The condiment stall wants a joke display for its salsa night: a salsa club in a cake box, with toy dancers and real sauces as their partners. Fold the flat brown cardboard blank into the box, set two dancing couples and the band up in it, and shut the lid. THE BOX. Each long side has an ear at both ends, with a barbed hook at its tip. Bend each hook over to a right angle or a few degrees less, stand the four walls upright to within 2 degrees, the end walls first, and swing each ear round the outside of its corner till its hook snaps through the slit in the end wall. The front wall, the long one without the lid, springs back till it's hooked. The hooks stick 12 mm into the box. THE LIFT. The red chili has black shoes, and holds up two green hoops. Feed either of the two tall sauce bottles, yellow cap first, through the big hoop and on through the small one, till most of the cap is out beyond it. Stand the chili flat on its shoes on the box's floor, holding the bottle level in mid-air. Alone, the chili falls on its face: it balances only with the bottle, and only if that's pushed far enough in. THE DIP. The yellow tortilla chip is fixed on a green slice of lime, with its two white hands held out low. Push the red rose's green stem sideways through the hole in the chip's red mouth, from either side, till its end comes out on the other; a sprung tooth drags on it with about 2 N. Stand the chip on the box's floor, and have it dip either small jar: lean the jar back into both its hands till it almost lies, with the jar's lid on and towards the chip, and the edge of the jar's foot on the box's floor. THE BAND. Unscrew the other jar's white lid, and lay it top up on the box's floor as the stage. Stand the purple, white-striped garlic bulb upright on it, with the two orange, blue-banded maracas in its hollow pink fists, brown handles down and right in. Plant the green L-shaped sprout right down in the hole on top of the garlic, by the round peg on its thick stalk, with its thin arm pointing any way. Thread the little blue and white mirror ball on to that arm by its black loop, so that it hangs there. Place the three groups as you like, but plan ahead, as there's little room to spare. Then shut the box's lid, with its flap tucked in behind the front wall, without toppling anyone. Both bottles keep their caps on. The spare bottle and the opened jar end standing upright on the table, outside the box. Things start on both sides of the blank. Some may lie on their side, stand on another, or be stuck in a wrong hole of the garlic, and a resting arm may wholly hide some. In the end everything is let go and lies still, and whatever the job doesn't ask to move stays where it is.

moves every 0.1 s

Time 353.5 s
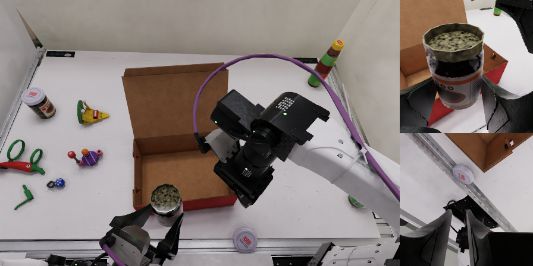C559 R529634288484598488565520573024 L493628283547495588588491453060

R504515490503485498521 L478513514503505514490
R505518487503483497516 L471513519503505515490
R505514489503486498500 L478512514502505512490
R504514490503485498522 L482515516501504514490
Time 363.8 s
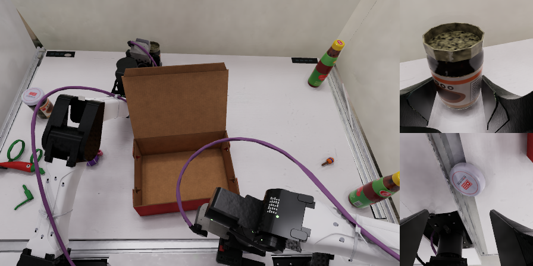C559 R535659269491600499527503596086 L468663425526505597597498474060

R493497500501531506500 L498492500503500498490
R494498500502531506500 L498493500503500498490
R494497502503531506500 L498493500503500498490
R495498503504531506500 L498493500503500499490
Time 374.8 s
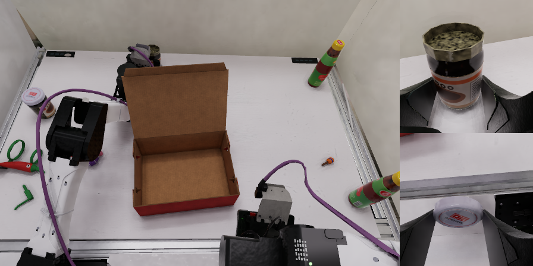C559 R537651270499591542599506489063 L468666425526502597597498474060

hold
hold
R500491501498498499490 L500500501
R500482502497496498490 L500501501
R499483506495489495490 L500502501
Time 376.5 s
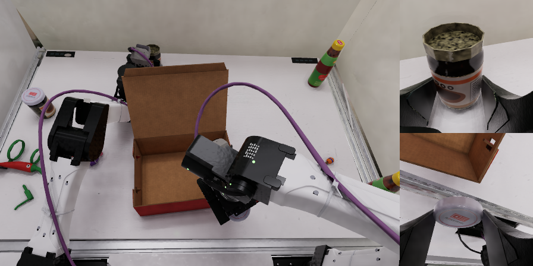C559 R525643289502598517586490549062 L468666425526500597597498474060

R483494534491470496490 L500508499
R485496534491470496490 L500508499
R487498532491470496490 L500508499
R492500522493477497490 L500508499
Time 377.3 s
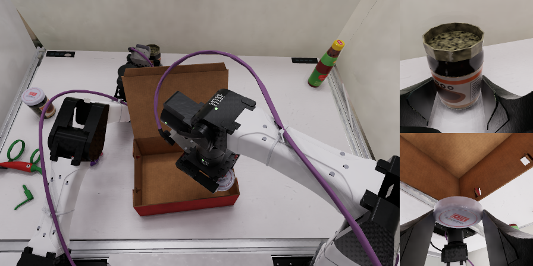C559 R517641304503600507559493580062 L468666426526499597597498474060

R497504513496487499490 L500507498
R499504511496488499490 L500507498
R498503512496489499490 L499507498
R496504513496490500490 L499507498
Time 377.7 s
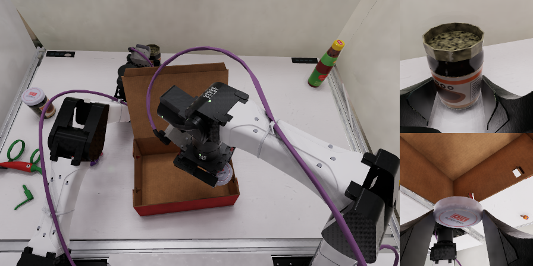C559 R516641307504600506551493586062 L468666426526499597597498474060

R498505511496492500490 L499507498
R499505509497492500490 L500507498
R498505510497491500490 L500507498
R498504508497493500490 L500507498
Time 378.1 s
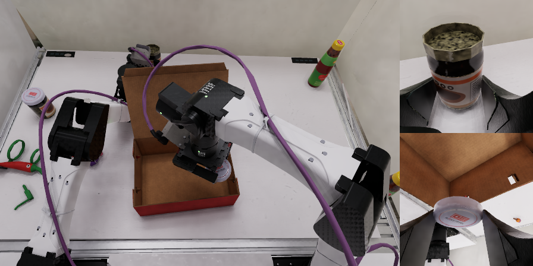C559 R515641309504600504546495589062 L468666426526499597597498474060

R498504507497495500490 L499507498
R500505505498497500490 L499507498
R501504504 L499507499
R501504504 L500507498
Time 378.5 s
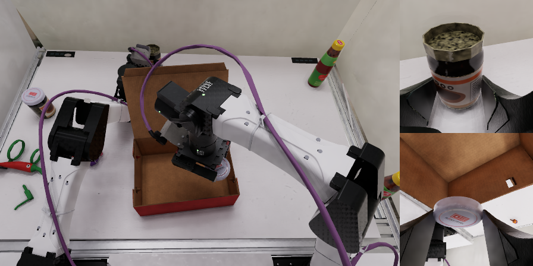C559 R515642310505600503543495590062 L468666426526499597597498474060

R501504503 L500507498
R500504503 L500507498
R500504503 L499507499
R500504504 L499507499
R501504504 L499507499
R501504503 L500507498
R500504503 L500507498
R500504503 L500507498
R500504504 L499507499
R501504503 L499507499
R500504503 L500507498
R500504503 L500507498
R500504503 L500507498
R501504504 L499507499
R500504504 L500507498
R500504503 L499507498
R500503503 L500507498
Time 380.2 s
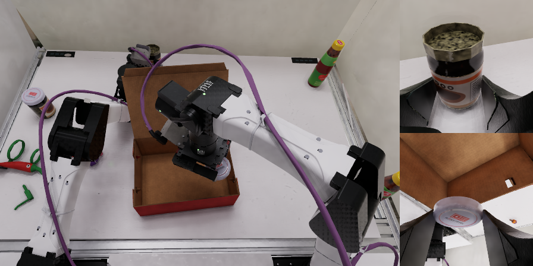C559 R515642310505600503543495590062 L468666426526499597597498474060

R500503502 L499507499
R500503502 L500507498
R500503502 L499507499
R500504502 L500507498498500500514
R500503502 L499507499498500500507
R500504502 L500507498498500500507
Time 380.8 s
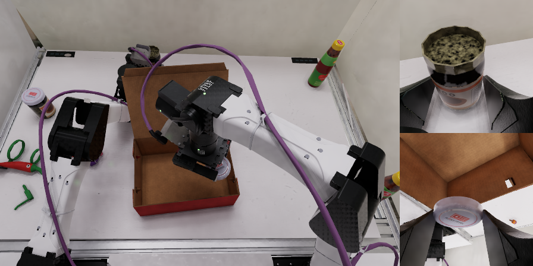C559 R515642310504600503543495590062 L468666426526499597597498474068

R499503502 L500507498
R499503502 L500507498
R499503502 L500507498
R499503502 L499507499
R499503502 L500507499498500500519
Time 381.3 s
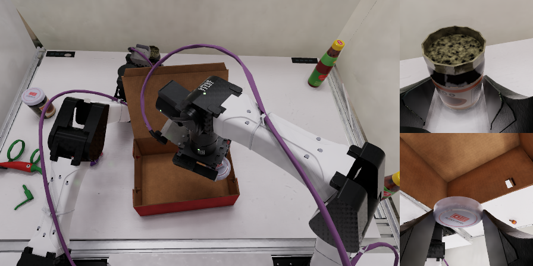C559 R515642310504600503543496590062 L468666426526499597597498474069

R499503502 L500506498498500500520
R499502502 L500507498498500500515
R499502502 L500507498
R499502502 L500506499
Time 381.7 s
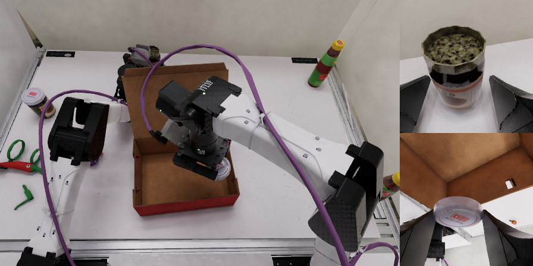C559 R515642310505600502543496590062 L468666426526499597597498474086

R499501502 L500506499
R499501501 L499506499
L497502495
L495497492500501500500
L494491484
L493476480503501499500
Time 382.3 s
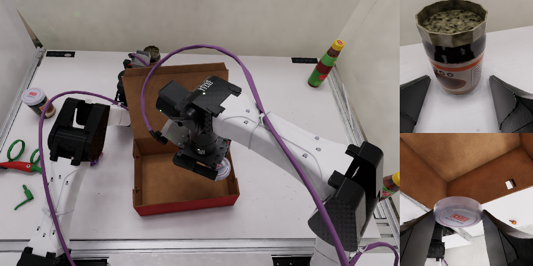C559 R515642310505600502542496590062 L467672422526503597597497474086

L493465479505501499500
L493462482505501499500
L494460488506501498500
L495460491507501498500
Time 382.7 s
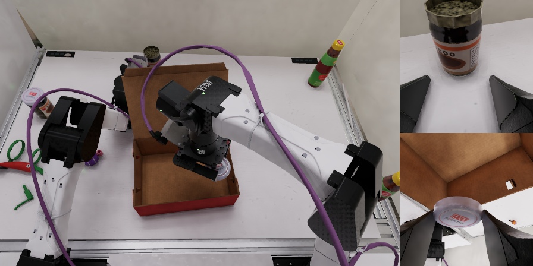C559 R515643310505600502542496590062 L466670415526505596597497474086

L495460494507501498500
L496464497507501498500
L496465497506501499500
L495466497506500499500
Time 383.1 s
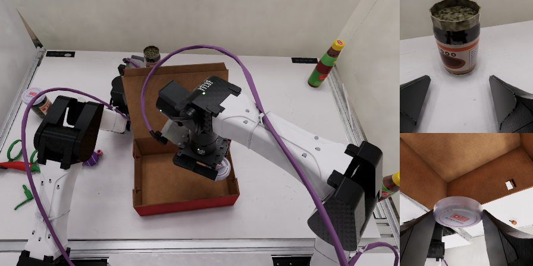C559 R515643310505600502542496591062 L465669413526504596597497474086

L495467495505500499500
L495464496506500499500
L495465498506500499500
L496467500506500499500
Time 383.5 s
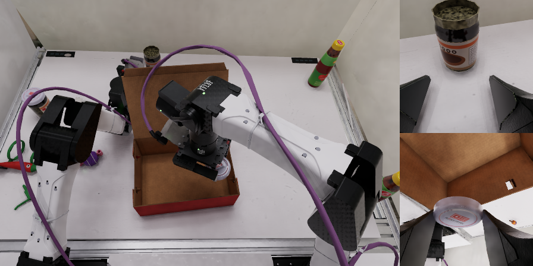C559 R515643310505600502542496591062 L465667411526504596597497474086

L496470502506500499500
L496472502505500499500
L496472502505500499500
L496473502505500499500
L496473502505500499500
L496473502505500499500
L496473502505500499500
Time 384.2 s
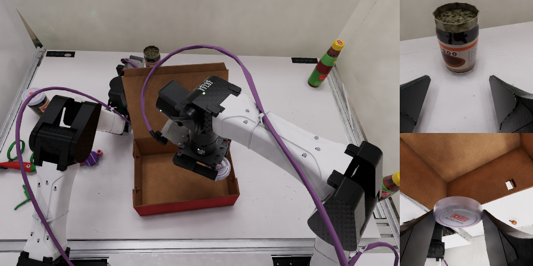C559 R515643310505600502542496591062 L465666411526503597597497474086

L496473502505500499500
L497475502505500499500
L498480501504501499500
L500491500
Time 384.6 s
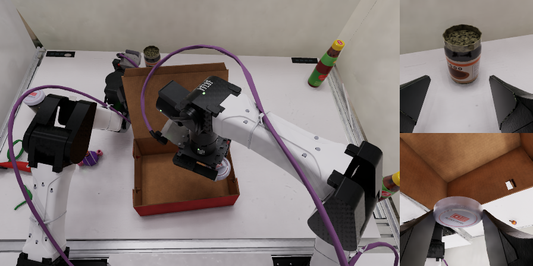C559 R515643310505600502542496591062 L464659412526498597597497474086

L501502499
L501506499
L501506499
L501506499
L501506499
L501506499
L501505499
L500505499
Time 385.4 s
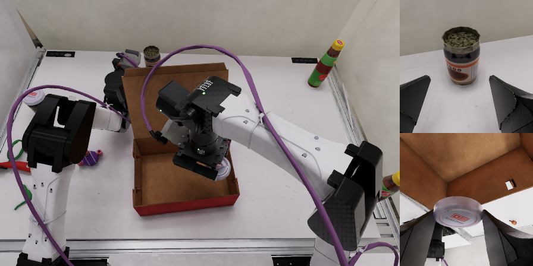C559 R515643310505600502542496591062 L464658412527498596596497473086

L500505500
L500504500
L500504500
L500504500
R500503500499494500490 L500504500
R499505499499487501490 L500504500
R499508499499479501490 L500504500
R499511499498474501490 L500504500
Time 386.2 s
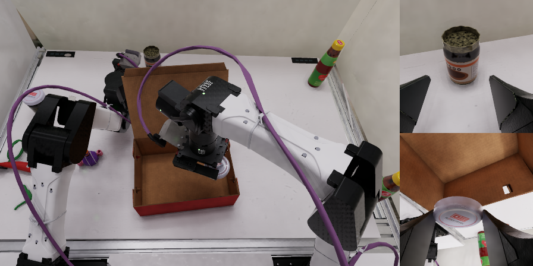C559 R515643311504600502533497594062 L464659412527498596596497473086

R501513497498471500490 L500504500
R501512496498470501490 L500504500
R500511496498471502490 L500503500
R500510496499473502490 L500504500
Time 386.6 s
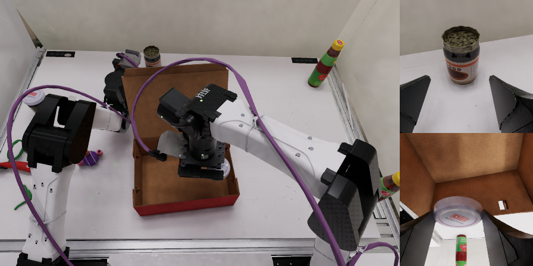C559 R516648311504600499509500600062 L464659412527498596596497473086

R498516496500479503490 L500503500
R498525495500485503490 L500503500
R498533495500491503490 L500503500
R496535496501494503490 L500503500
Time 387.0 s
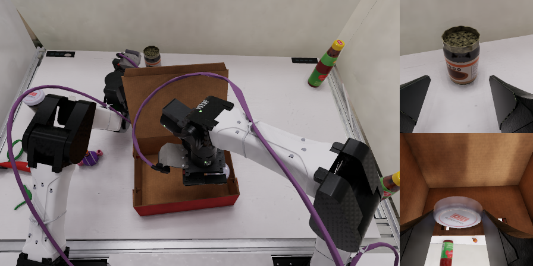C559 R517656311505600498496502600062 L464659412527498596596497473086

R495525497502496503490 L500504500
R494523498502497503490 L500503500
R495522497501498503490 L500503500
R497520495 L500503500
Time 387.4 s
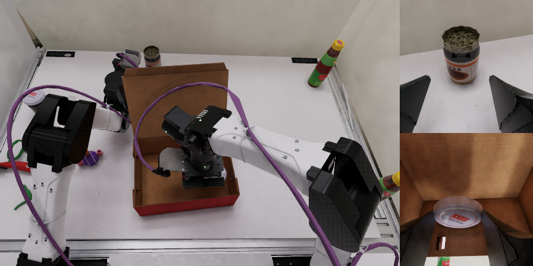C559 R516662312502600500495500600062 L464659412527498596596497473086

R498521494 L500503500
R498519494 L500503500
R500521493 L500503500
R501519492498498498490 L500503500
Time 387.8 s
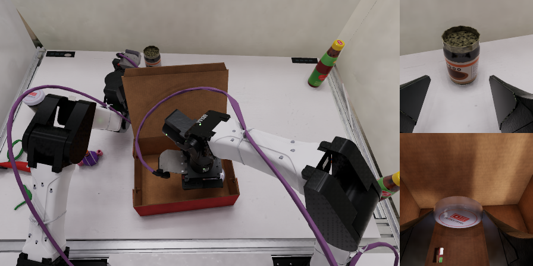C559 R515665312500600501495499600062 L464659412527498596596497473086

R502518491498498498490 L500503500
R502517492 L500503500
R502518491 L500502500
R502518491498498499490
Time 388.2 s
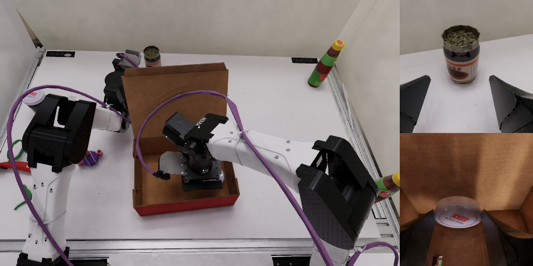C559 R515668312500600501495499600062 L464659411527498596596497473086

R502516491498498499490 L500502500
R502512491498498498490
R502510491498498498490
R502509491498498498490
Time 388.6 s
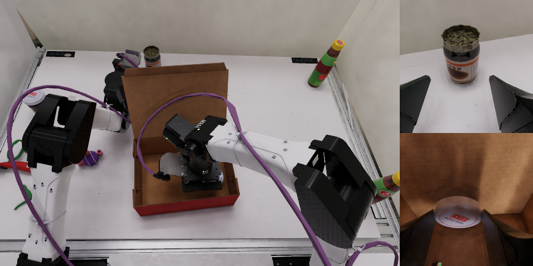C559 R515670312500600501495499600062 L464659411527498596596497473086

R502508491498498498490
R502507491
R503507491
R502507491
R502507491
R503507491
R502507491
R502507491
R502507491
R503507491
R503507491
R503507491
R503507492
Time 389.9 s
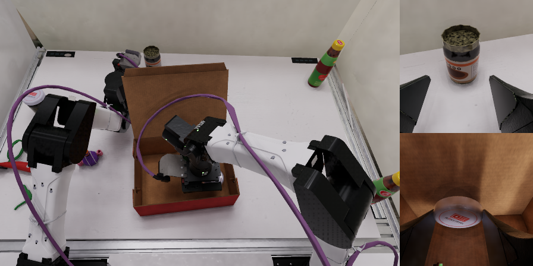C559 R515670312501600501494499600062 L464659411527498596596497473086

R503506493
R503506493
R503506493
R503506493
R503506493
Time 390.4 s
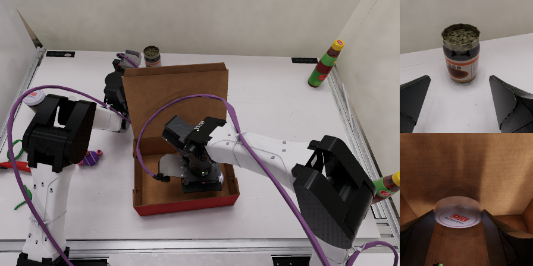C559 R515670312501600501494499600062 L464659411527498596596497473086

R503506493
R503505494
R501503496
hold
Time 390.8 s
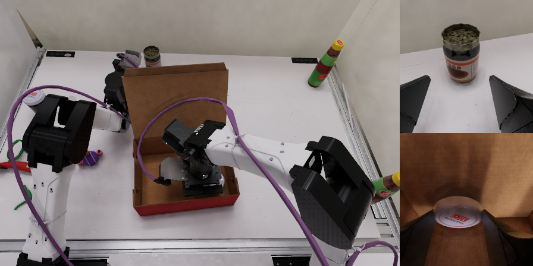C559 R515671310502600500493501600062 L464659411527498596596497473086

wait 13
R500502500
R500504500
R500505500
R500506501
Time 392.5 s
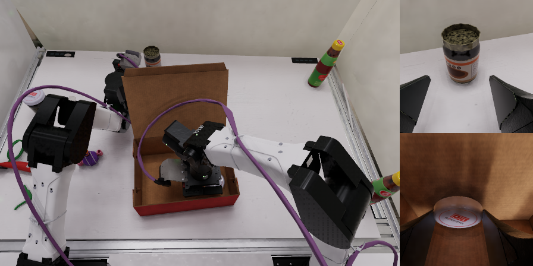C559 R515672310502600499493501600062 L464659411527498596596497473086

R500505501
R499504501
R499504501
R499503501
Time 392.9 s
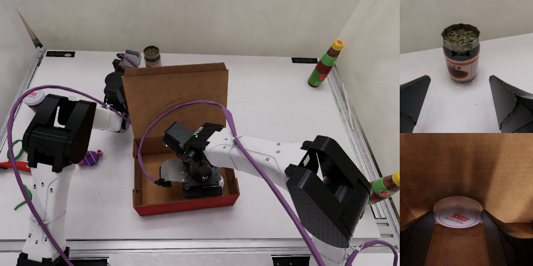C559 R515674310502600499493501600062 L464659411527498596596497473086

R499503501
R500502501
R500502501
R500502501
R500502501
R500502501
R500502501
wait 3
R500502501500500501514
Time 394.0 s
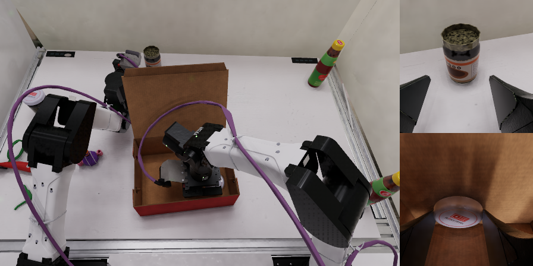C559 R515674310502600499493501600062 L464659411527498596596497473086

R500502501500500501509
R500502501500500501509
R499502502
R498502501
